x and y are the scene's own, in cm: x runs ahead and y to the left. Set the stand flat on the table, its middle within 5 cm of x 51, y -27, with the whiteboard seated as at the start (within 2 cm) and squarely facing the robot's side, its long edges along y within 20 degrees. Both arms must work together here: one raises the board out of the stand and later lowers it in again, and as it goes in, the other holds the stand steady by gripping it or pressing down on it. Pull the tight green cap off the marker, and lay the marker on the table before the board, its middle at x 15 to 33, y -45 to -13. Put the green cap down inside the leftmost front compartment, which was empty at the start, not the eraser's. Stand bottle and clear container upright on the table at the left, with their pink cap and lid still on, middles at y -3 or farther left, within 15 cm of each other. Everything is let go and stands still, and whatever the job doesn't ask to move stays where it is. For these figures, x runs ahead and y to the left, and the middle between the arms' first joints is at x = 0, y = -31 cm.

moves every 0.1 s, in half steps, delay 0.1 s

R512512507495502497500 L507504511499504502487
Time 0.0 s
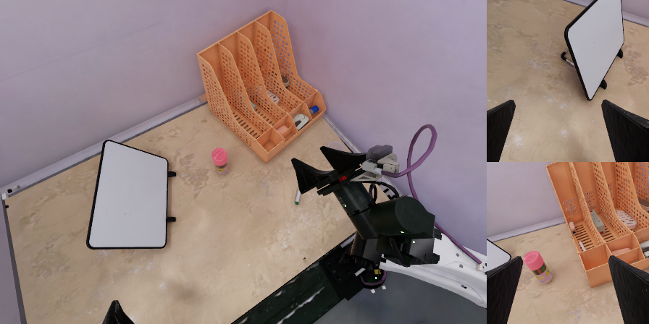C564 R536612313453484587583527549089 L429625230442524578576479562088

R523524517490506494500 L513508525499506502487
R551556535476512485500 L529522559495516504490
R570578546465514480500 L542528590495522504500
R585598553455514474500 L555530620496530507500
R584606550448510474500 L565528638497534508500
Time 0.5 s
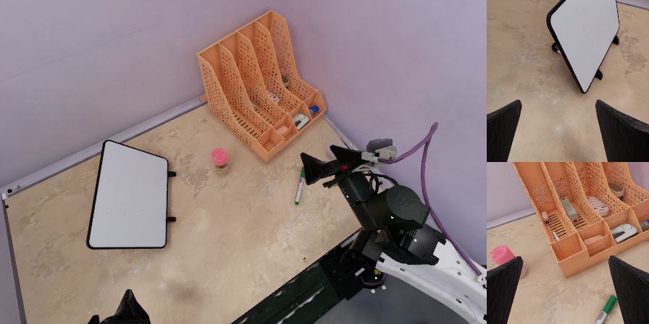C564 R552626324471506595594521527089 L435634243452532581583487554076

R574606547445504475500 L573518650505540508500
R569608548445502475500 L579510656508544505500
R565606550448500477500 L582504658511546505500
R567596554455500474500 L584500659513546506500
R566584560464502475500 L589484662517548503500
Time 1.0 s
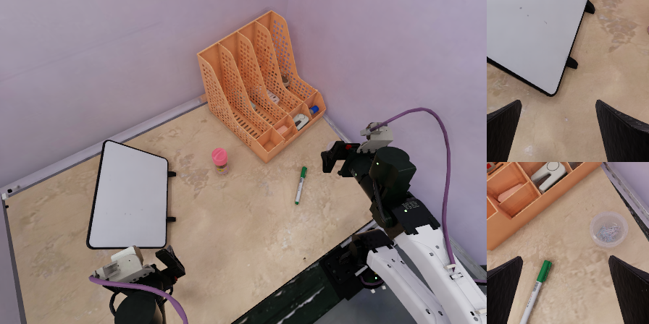C564 R570652333487547588599514507089 L446650265469544584593497537076

R569572567469504474500 L593470672519550503500
R554540565486502477500 L592468673521550501500
R542508564502500482500 L593478672518550502500
R520472558516496489500 L593490665515550502500
R510456551521496492500 L593498660512550503500
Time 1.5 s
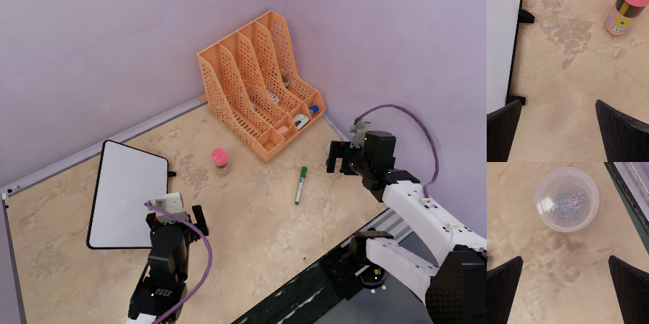C564 R580672337497570571600503501089 L460659294491548587599498511076

R504450543522496495500 L589500648511548505500
R502452539521498497500 L584498638511544505500
R501454536518498497500 L568488606512536503500
R500456533517498499500 L554480579512528503500
R500456533517498499500 L537470547512520500500
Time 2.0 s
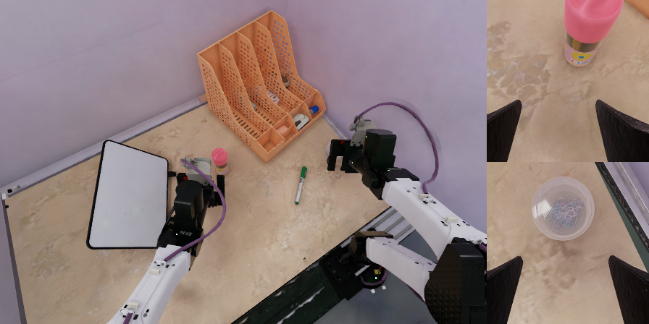C564 R581671338497569573600502502089 L471667316509550586599500490076

R500458533517498499500 L527462529512514500500
R501460532517498499500 L519462519510510499500
R501460532517498499500 L515464517510508499500
R501460532517498499500 L514464516510506499500
R501460532515498498500 L513464517510504499500
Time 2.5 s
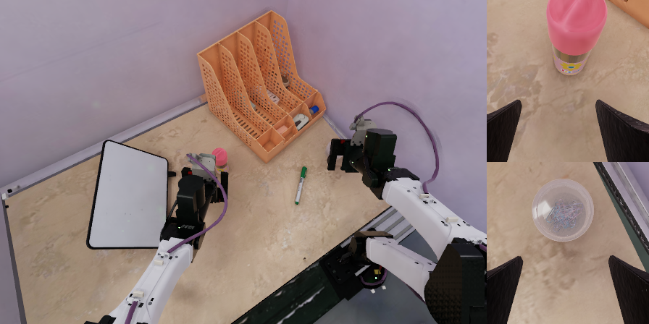C564 R581670338498568573600502502089 L472667317513549586599500486076

R500460531515498498500 L513464517510504499500
R500460531515498498500 L513464517510504499500
R500460531515498498500 L513464517510504499500
R500460531515498498500 L513464517510504499500
R500460531515498498500 L513464517510504499500
R499464528514498500500 L512468515509504501500
R499472521512498500500 L509478508507504500500
R500476519512498500500 L505488503
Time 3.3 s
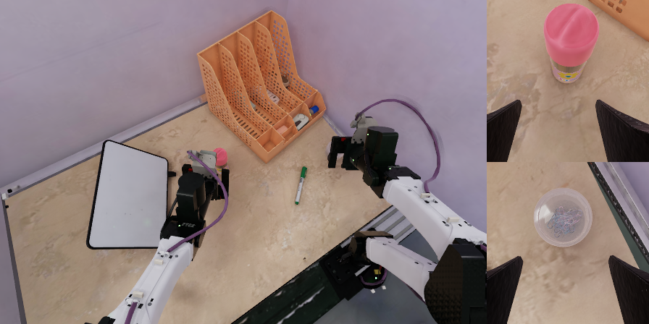C564 R581669340497567574600501502089 L474664319514547587599500484076

R500476519512500500500 L501492503
R500476519510500499500 L501492503
R500476519510500499500 L499492502
R500476519510500499500 L499492502
R500476519510498499500 L499492502
R500476519510498499500 L499492502
R498476518510498499500 L499492502
R498476518510500499500 L499492502
R500476519510500499500 L499492502
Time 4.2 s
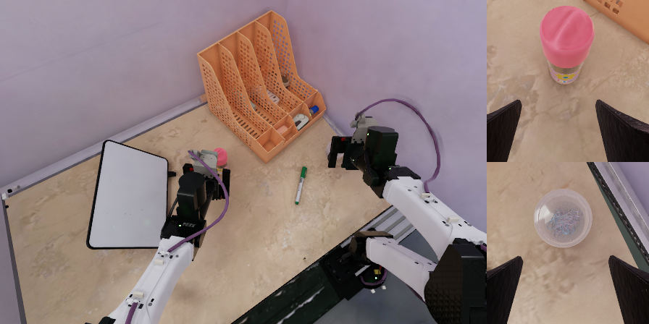C564 R581668340497566575600501503089 L474664319515546587599500484076

R501476517510500499500 L499494502
R501476517510500499500 L497494501
R500476519510500499500 L498496499
R498476518510500499500
R501476517510500499500
R501476517510500499500
R503476518510500499500
R501476517510500499500
R501476517510500499500
R498482525512498500500 L498500506
R496486533512498500500 L499502513502498501500
R491508541511498502500 L504514535502496501500
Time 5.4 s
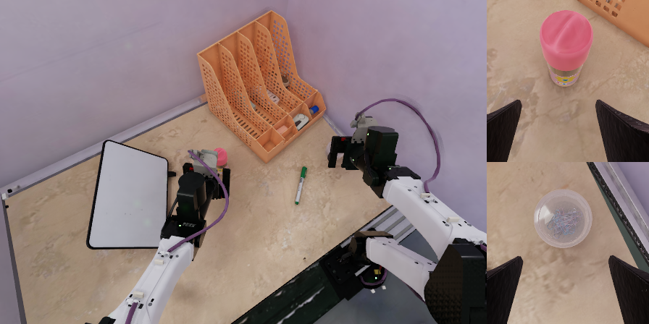C564 R581669341497566575600501503089 L474663320515545588599500483076

R486526545508498503500 L507526556501494503500
R485536554510498504500 L511540576499492502500
R480540558511498502500 L512556578496492502500
R481536552512498503500 L511554569494492501500
R484532544512500503500 L510548559494492501500
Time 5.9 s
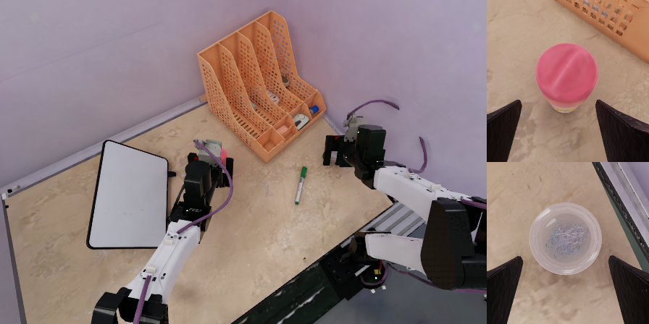C564 R579680348496569572600501504089 L477668334513543589599501485076

R492520535514502504500 L506538546494492501500
R494514529514502504500 L507534538493494500500
R493516515508502503500 L505532527493494500500
R493520503 L502532515490496501500
R494520494 L500532504490496501500
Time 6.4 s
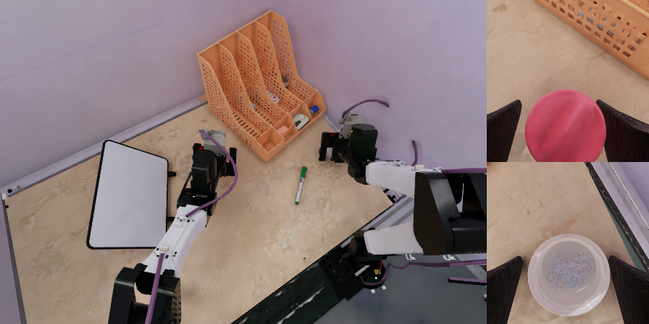C564 R579681354497563578600501503089 L478669341512542590599502486076

R494520487 L500530500490496501500
R502512489496500502500 L508530498491500499500
R511504493497502501500 L515532498491506499500
R511504493498502499460 L515530498494506498460
R507506493498502499460 L513530499493504500460
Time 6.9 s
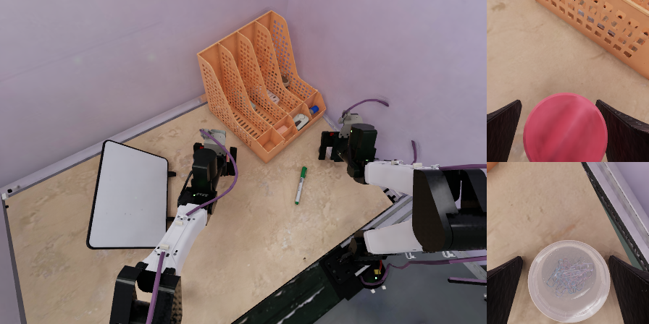C564 R580681354497562578600500503078 L478670341513543589599501485066

R504506493497500501460 L510528499493502500460
R502506494497500501460 L507528500493502500460
R502506494497500501460 L507528500493502500460
R502506494497500501460 L507528500493502500460
R495474485 L501490491496498500490
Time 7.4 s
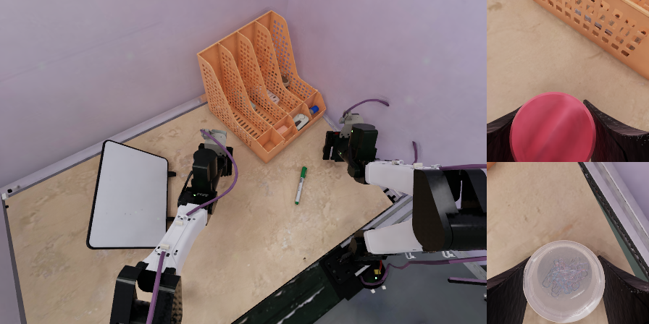C564 R580681353498563578600500503063 L478670340514543589599501484049

R491442477498498503490 L495452482496494500490
R498420470497498501490 L499436476496498500490
R505402477 L505420470493502500490
R506428487 L507422478
R503466488 L507428488
R500494488 L507440497507500497490
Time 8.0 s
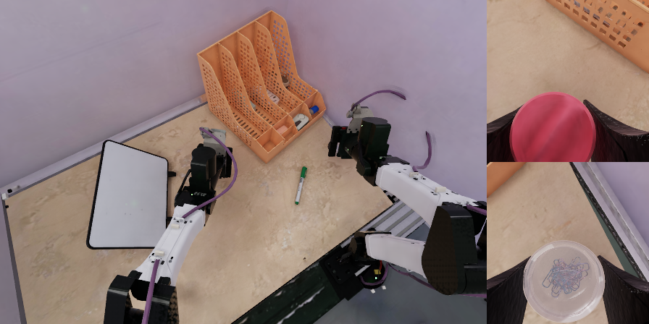C564 R580669350498562578600501502063 L478666337514549586599501484049

R500496493 L504450500507500497490
R499490502 L504450500508500498490
R498486506 L505448503508500498490
R498484506 L505446503508500498490
R497484508 L505448503508500498490
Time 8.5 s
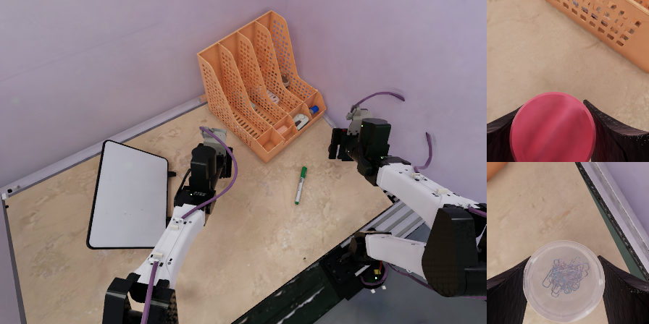C564 R580670349498565576600501503063 L478667336514549586599501484049

R497484508 L505446503509500496490
R497484508 L505444503509500496490
R497482508 L504444505509500496490
R500484507 L504444505509500496490
R499484509 L504444505511500497490
R500500500500500500490 L500500500500500500490
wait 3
R499494502
R498486506504500500490
R499482509
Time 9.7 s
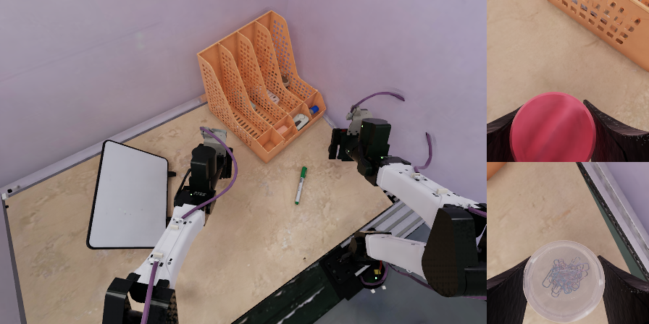C564 R580670349497565576600501503063 L478667336514550586599501483049

R499480509507500500490
R499480509507500500490
R499482509507500500490
R499482509507500500490
R499482509507500500490
R499482509507500500490
R499482509506500502490
R499482509506500502490
R499482509506500502490
R499482509507500500490
R499482509507500500490
R499482509
R499484509
R499484509
R499484509
R499484509
R499484509
R499484509
R499486509
R499488509
R498492506
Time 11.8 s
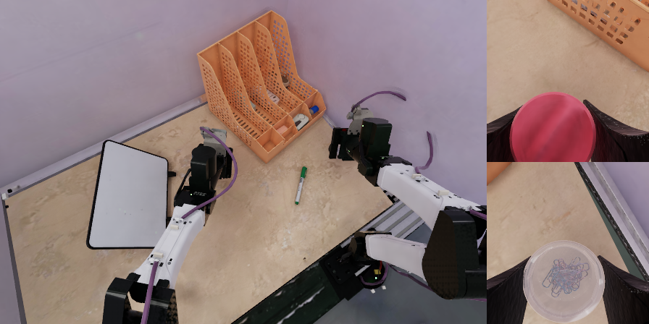C564 R580669349497564577600501503063 L478667336514550586599501483049

R500494504
R500494504
R500494504
R500496504
R500496504
R500496504
R500496504
R500496504
R501496503
R501496503
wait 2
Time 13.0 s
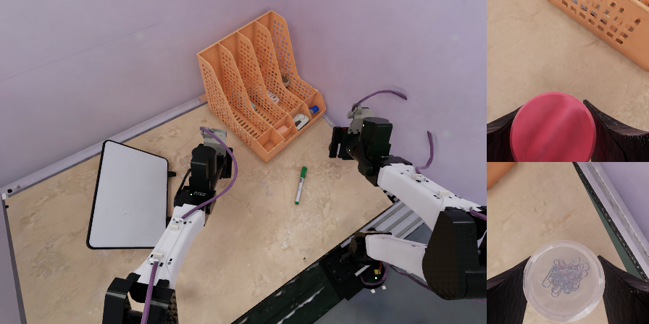C564 R580668350497563578600501503063 L478667336514550586599501483049

L502484501503500499490
L504458505508500498490
L504444505511500497490
L504444505511500497490
L504446505511500497490
L504450505509500496490
L504456505508500498490
L504460505508500498490
L504460505508500498490
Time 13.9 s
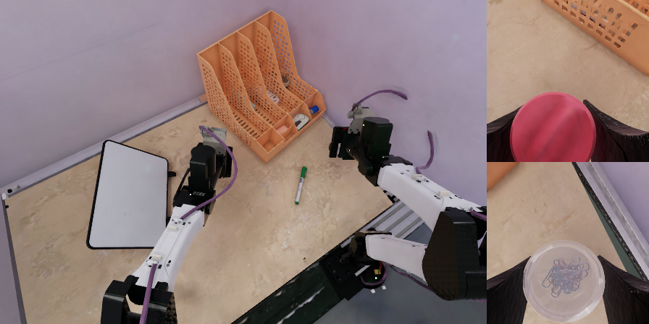C564 R580668350497563578600501503063 L478664336514548586599501483049

L504460505508500498490
L504460505508500498490
L504460505508500498490
L504462505507500497490
L504468505506500499490
L502480504
L500496500
L498506499
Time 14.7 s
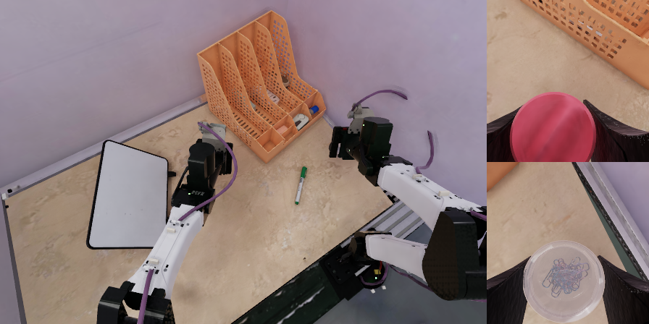C564 R580668350497563578600501503063 L479659337515545588599501483049

L498506499
L498506499
L498506499
L498506499
L498506499
L498506499
L498506499
L500504500
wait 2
L489506484501494498490
L480508468503490499490
L455504425503480499490
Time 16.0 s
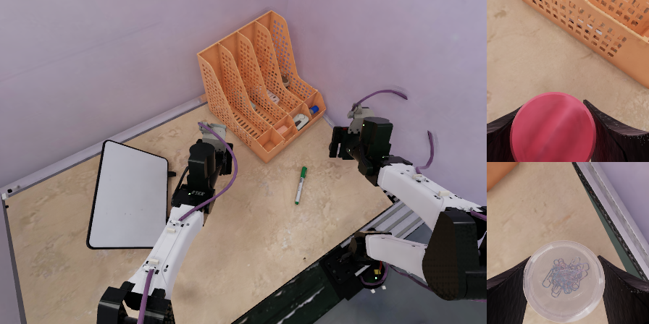C564 R580668350497563578600501503063 L478661334513546588599501484049

L434494390504472498490
L416480367507462497490
L403464361509456496490
L391468361509450496490
L386488355504448498490
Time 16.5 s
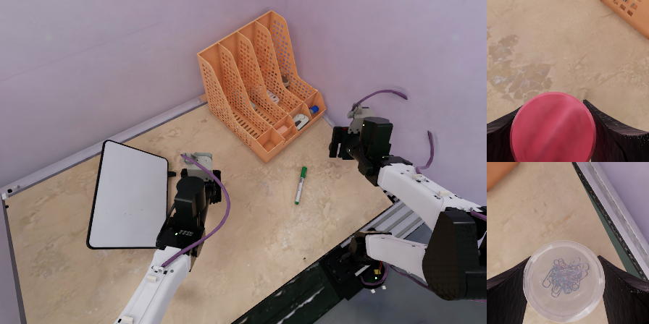C564 R580668350497563578600501503063 L468656309500546589600502499049

L380510349497446498490
L383526344491446499490
L387532342490446501490
L388536340488446500490
L383542341488444500490
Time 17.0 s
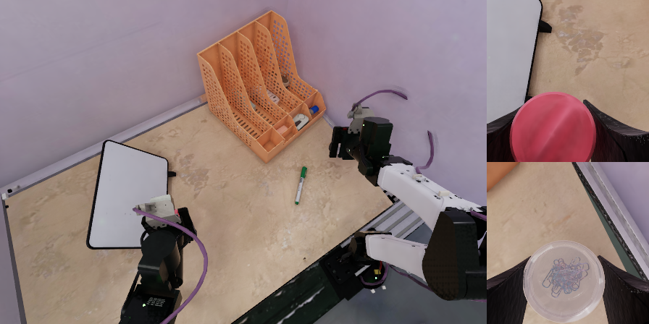C564 R580668350497563578600501503063 L447650278473542587595500530049

L377548342486444500490
R488508485497496501490 L379560346484448499490
R477516473496492500490 L384570349481452497490
R441516447494482498490 L386580355479456496490
R408526421491472499490 L387584360476460497490
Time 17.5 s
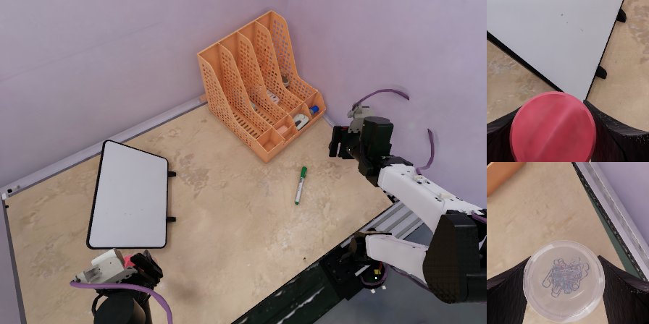C564 R578666350495560580600501506063 L427649254449539577583499556049

R381536392489464498490 L382580372481464497490
R376544377485464498490 L381576385485468498490
R380550372482466495490 L383588393484472495490
R386552374481468493490 L388602401482476491490
R391556377480470490490 L405600421485486490490
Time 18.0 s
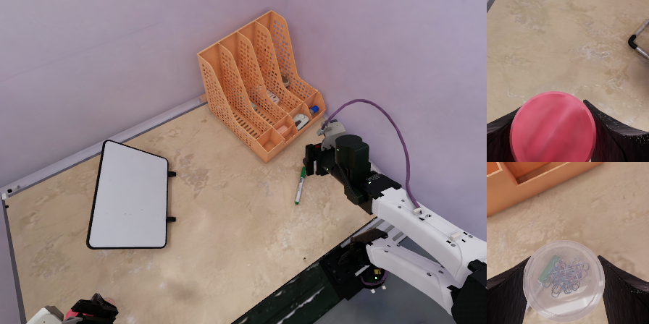C564 R548664332469557576593502537063 L400657228427541555560500580049

R393556381482472487490 L420590440491492492490
R393548388487472487490 L456578472495502497490
R390540397492474490490 L481566493500508500490
R390532405495474490490 L497550508501512506490
R381516411499474494490 L501550506501508503490
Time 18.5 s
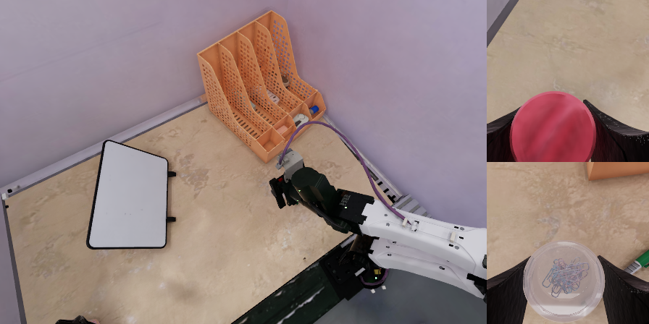C564 R521669309450562560577501563063 L390670219425547548554501584049

R373506416501474498490 L503548499
R370506414503472499490 L509552494496502495490
R369512411501468498490 L515552491494502491490
R368514405501464498490 L516554489493502489490
R368516405501462498490 L515542491493500489490
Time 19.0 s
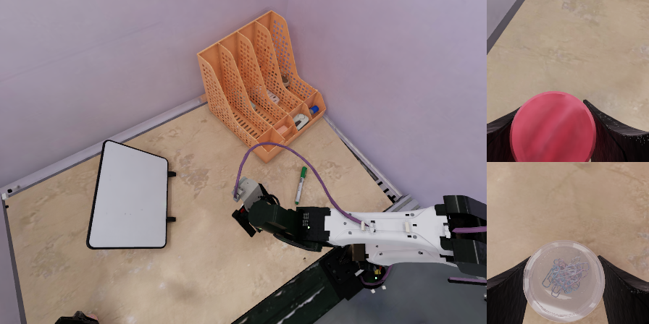C564 R494669290436563545558501581063 L388670221423540550555501583049

R366516401501460498490 L511530493495496490490
R365518399502458497490 L514530492495496490527
R366522397502456497490 L513530491495496490527
R373530394503454492490 L513522487495500490526
R379538396503452488490 L515516484493502489500
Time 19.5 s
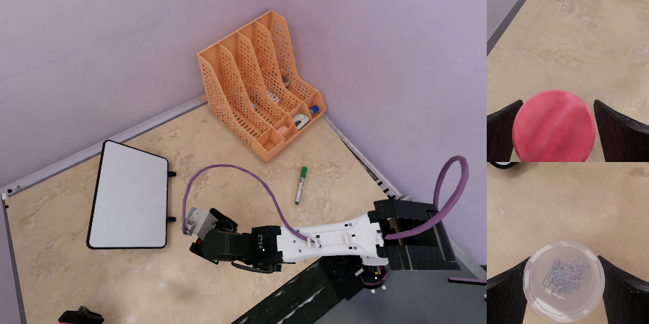C564 R463669269424561525533502594063 L389668221423540550555502583075

R380540394503452488490 L526488478493502489500
R383544393504450486490 L535460475493502489500
R392550394505452484490 L544440468492500486500
R400556397505452482490 L551440464488498481500
R411560401505454482490 L543450442485486472500
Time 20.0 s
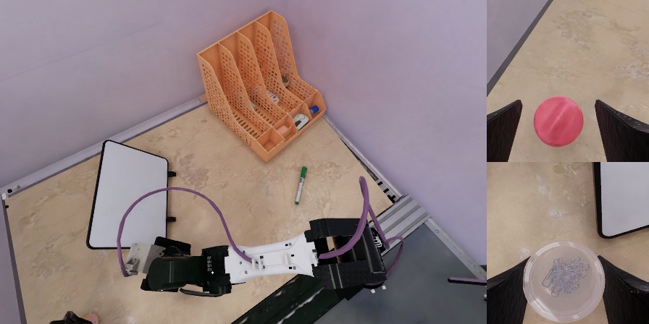C564 R436669251419558506509502600063 L391648219420529553555502583075

R419564407505454482490 L531456425482472465500
R431568414506458480490 L517448409483462463500
R440572419506460480490 L507440403485456464500
R463580434507468478490 L504458415488460466500
R485590448507474478490 L500484432490466468500
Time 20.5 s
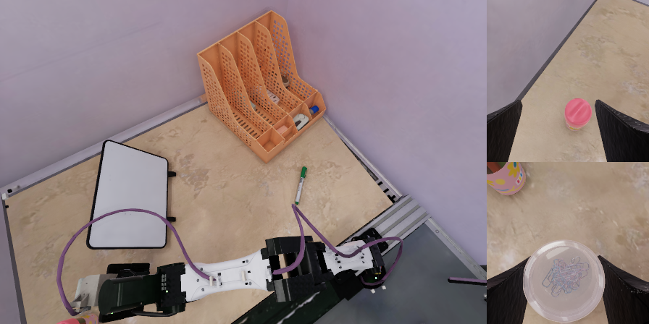C564 R414672236419557488486501599063 L395619205411530535538502593075

R510600469507482478490 L499530460491480466500
R522602481506488480490 L498554477491488469500
R523572491503494483490 L496558488494492472500
R518546497503500488490 L493550496495496478500
R518538497502500489490 L492544497496496481500
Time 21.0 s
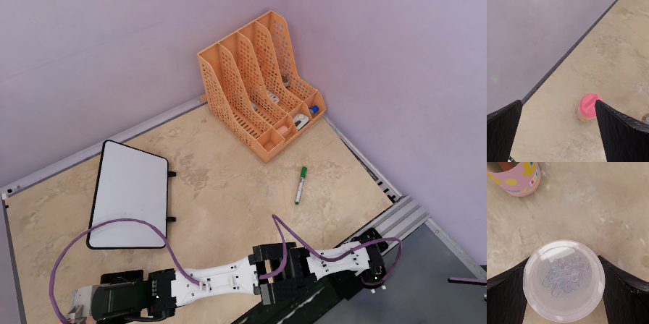C564 R414678234421560485482501598063 L396619201412537530533502594075

R518540497502500489490 L489540498497496482500
R518540497502500489490 L489540498496496483500
R518540495502498489490 L488538500496496483500
R518540495502498489490 L488538500496496483500
R518540495502498489490 L488538500496496483500
R518540497502500489490 L488538497496494483500
R518540497502500489490 L488538497496494483500
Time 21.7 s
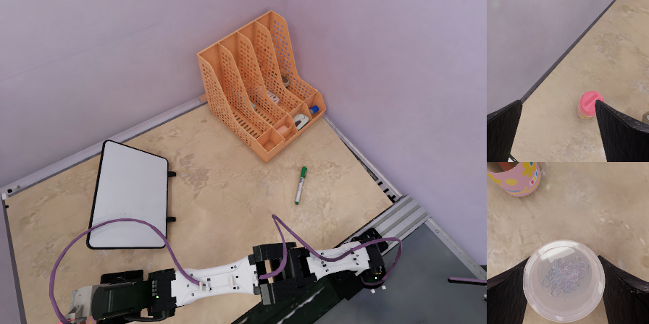C564 R414678234421560485482501598063 L396619201412538530532502595075

R517538496502500489490 L489536498498494485500
R517538496502498489490 L492528497499496487500
R518538495502498489490 L494526498499496490500
R518538495502498489490 L494526498499498490500
R517538496502500489490 L494526498499498490500
R517538496502500489490 L494524498499498490500
R517538496502500489490 L496526500499498490500
R517538496502498489490 L496526500499498490500
R518538495502498489490 L496526500499498490500
R517538496502498489490 L494526501499498490500
R517538496502500489490 L494526501499498490500
R517538496502500489490 L494524501499498490500
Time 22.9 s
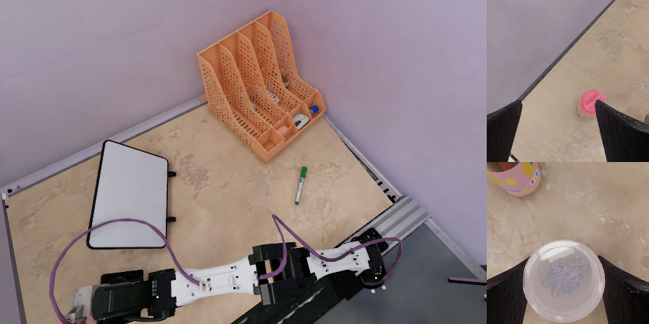C564 R414678234421560485482501598063 L395621201413540528531501595075

R500500500500500500490 L500500500500500500500
hold
hold
L497504501
R506512499499500497490 L496506500
R514530497503500492490 L496508500
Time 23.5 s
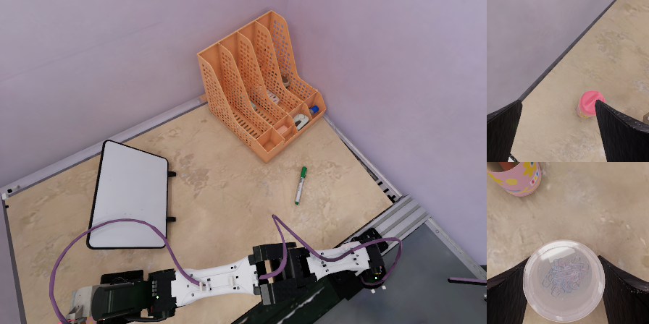C564 R414678234421560485482501598063 L396620201412539529531500595075

R518538497502500489490 L496508500
R518538497502500489490 L496508502
R517538496502500489490 L496508502
R515534498501498491490 L496508500
R514532497501498491490 L496508500
R514532497501500491490 L496508500
R514532497503500492490 L496508500
R513532499503500492490 L496508500
R514532497501500491490 L496508500
R514532497501500491490 L496508502
R514532497501500491490 L496508502
R514532497501500491490 L494506501
R514532497501500491490 L496508500
R514530497501500491490 L496508500
R513528499503500492490 L496508500
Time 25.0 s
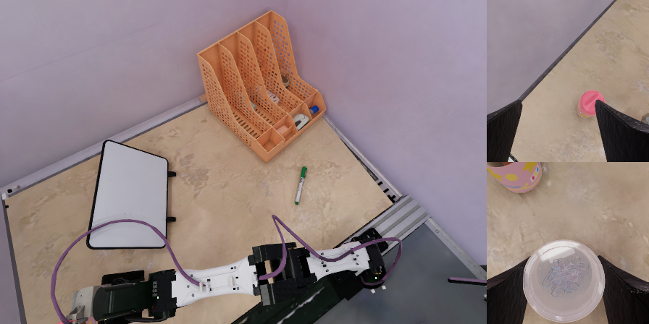C564 R415680233422561485482501598063 L396620201412539529531500595075

R512524500502500494490 L496508500
R506516502 L496506500
R506518502 L496506502
R508518503 L496508502
R508516503 L494508501
R508516503 L496508500
R508518503 L496508500
R508518503 L496508500
R508518503 L496508500
R508516503 L496508500
R508518503 L496508502
R508516503 L494514501499500494500
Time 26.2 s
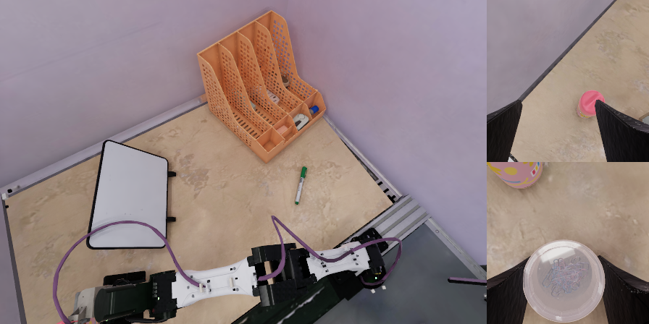C564 R415681233422561485482501598063 L396620201412539529531500595075

R509516501 L492524502496500491500
R508516503 L491532499496498488500
R508516503 L492530502496500488500
R508516503 L493526500496500491500
R508516503 L496522500498500492500
R508516503 L497520498497500493500
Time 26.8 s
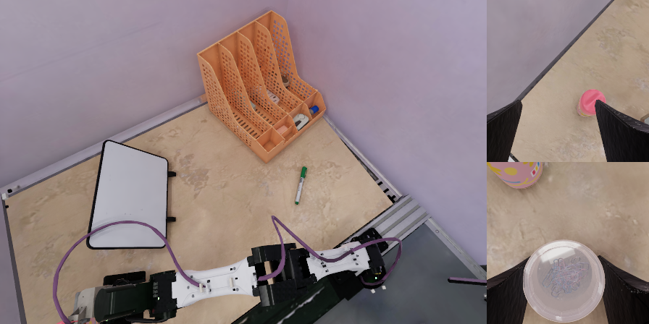C564 R415681233422561485482501598063 L395621201413541528531501595075

R508516503 L497520501497500493500
R508516503 L497520501497500493500
R508516503 L497520501497500493500
R508516503 L498520499497500493500
R508516503 L497520501497500493500
R508514503 L497520501497500493500
R508516503 L497520501497500493500
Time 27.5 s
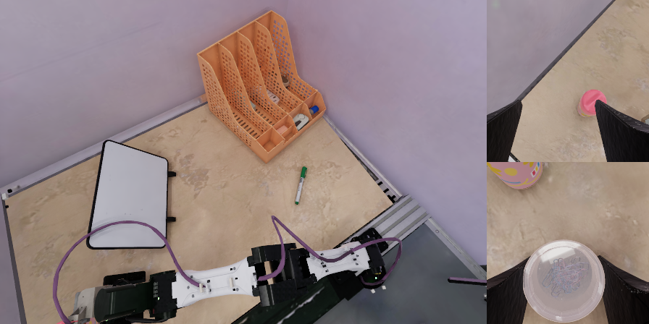C564 R415681233422561485482501598063 L395621200413541528531501595075

R508516503502500494490 L498520499497500493500
R508516503502500494490 L497520501497500493500
R508516503502500494490 L498520499497500493500
R508516503502500494526 L497518501497500493500
R508514503502500494526 L498518499497500493500
R508516503502500494525 L497518501499500494500
R509514501 L498518499499500494500
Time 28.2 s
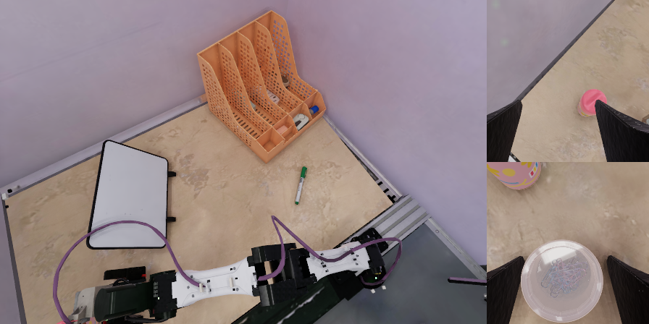C564 R415681234422561486483500598088 L395622200413541528531501595075

R509514501 L497516501
R509514501502498494500 L499516502
R509514501 L499516502
R519480503502498497500 L499516502
R530444505500498500500 L499516502
R555408525499510502500 L522524521500514493464
R574372544497522505500 L544530539501526491464
R592376575494538506460 L583546564500544488474
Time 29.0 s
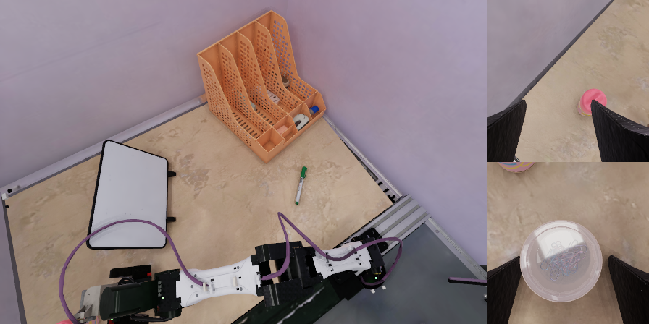C564 R424681236427567488484501599088 L396623202415543530533500594041

R595378597490552512460 L612558585498558485500
R598392604486562515467 L628560590499564483500
R593404604487568518495 L627564587497560482500
R588410600486570519500 L615564580497552482500
R591416592487570518500 L609564578497548482500
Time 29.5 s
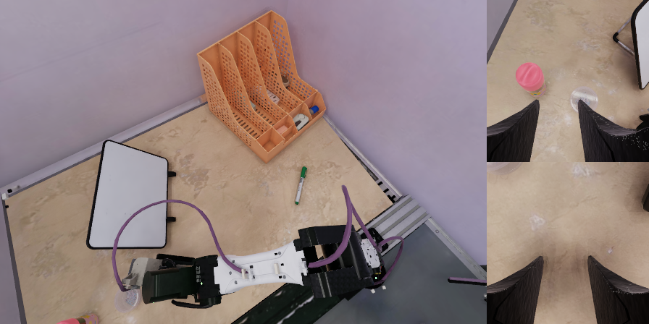C564 R456678252437577510519503598045 L423631223446547570577495564039

R589412599487572520500 L607560577498546485500
R591412607488576519500 L608556580498546485500
R597416616489578517500 L617556592500552486500
R605424618491580514500 L626554600501558484500
R613434616493580512500 L629548607505562484500
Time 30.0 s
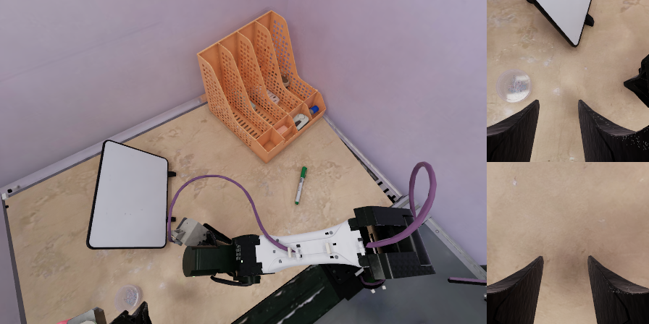C564 R479673271448579531558507581045 L447644238481555581595490529039

R619442615493578507500 L637540610510566485500
R622448614493578507500 L643534614513570482500
R623452615494578506500 L652530615516576482500
R627458613495576504500 L655520619519580481500
R629462610496574502500 L659510619523582482500
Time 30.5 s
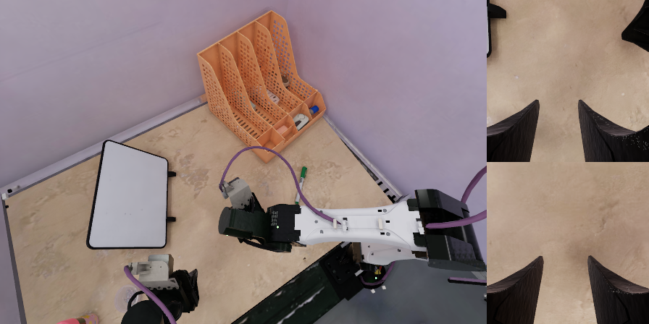C564 R503670289467584544586507550045 L469656256516560578598481495039

R630468608497574501500 L631502599522570483500
R633472607497572498500 L605484585524556484500
R633476605497570498500 L566462560526536488500
R634482603498568496500 L542458538524524492500
R630486598497566498500 L528462520519516496500
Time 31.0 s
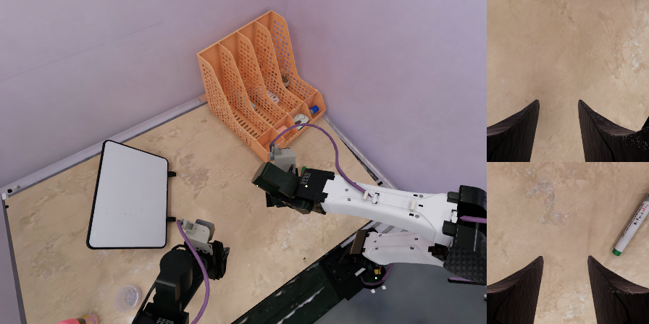C564 R530670309496588548600502505045 L484662268541556572591473468039

R623488594497562498500 L519470514514512497500
R592488575500548500500 L517476511513510499500
R563488558502532501500 L515478510510508499500
R524484537503514502500 L512478510510508499500
R502478527507504504500 L514480509510508499500
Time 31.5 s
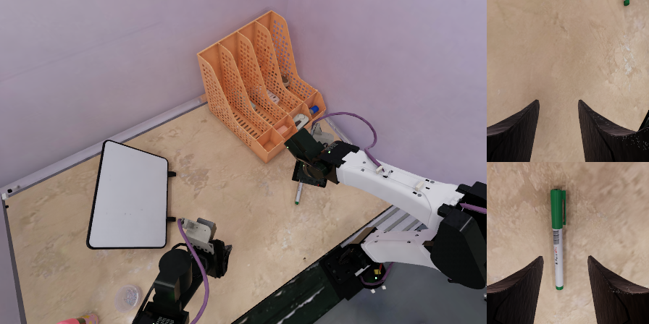C564 R550672320516590541596496472045 L485661268543554572590473466039

R491474522508500505500 L514480509510508499500
R490472524510500506500 L511480509510508499500
R490472524510500506500 L512480507509508501500
R488472526510500506500 L512482507509508501500
R490472524510500506500 L512482507509506501500
R490472524510500506500 L512482507507506500500
R488472526510500506500 L512482507507506500500
R488472526510500506500 L509482508507506500500
R490472524510500506500 L509482508507506500500
R490470527512500507500 L509482508507506500500
R490470527513500506500 L509482508507506500500
R490470527513500506500 L509482508507506500500
R488470526513500506500 L509482508507506500500
